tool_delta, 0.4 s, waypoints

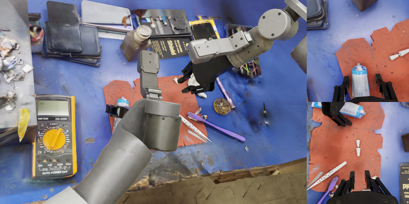R 327 634 358, -39 91 -16, -37 0 93, 21. L 192 687 291, 2 89 46, 100 -2 0, 54. Camera 708, 33 85 40, 93 -36 0

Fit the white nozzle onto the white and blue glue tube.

R500500499500500500499 L502497501501500501446
